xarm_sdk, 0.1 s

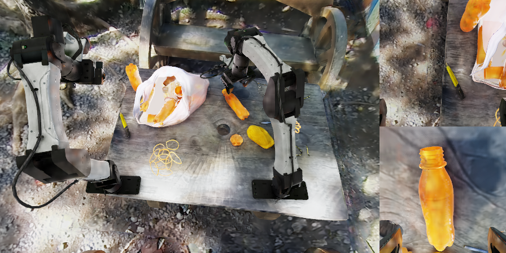R 396 -158 103, -7 -4 -100, 49 -87 0, 76. L 271 355 306, 46 0 -89, 1 -100 0, 98. Camera -189 11 878, 46 2 -89, 3 -100 -1
right.set_servo_cartesian([396.3, -158.4, 103.1, -179.8, 4.7, 29.5])
right.set_gripper_position(657)
left.set_servo_cartesian([270.8, 355.0, 305.7, 179.8, -27.3, 0.7])
left.set_gripper_position(850)

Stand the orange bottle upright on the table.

right.set_servo_cartesian([407.8, -145.9, 100.7, -179.9, 4.5, 32.5])
right.set_gripper_position(653)
